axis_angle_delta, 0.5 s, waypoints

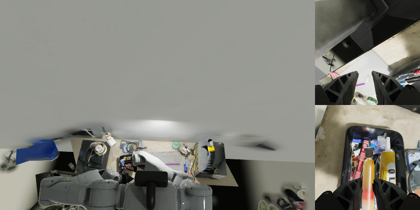R 259 177 56, 7 37 -93, 97 17 14, 18. L 130 140 116, 9 -57 -82, 66 65 -38, 22. Camera -27 -20 1485, 50 1 -87, 4 -100 1

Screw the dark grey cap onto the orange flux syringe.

right position: 0.3 -0.1 -0.3; rotation: -0.51 -0.37 -0.78 0.4; gripper: 0.0
left position: 0.0 0.0 0.0; gripper: 2.2
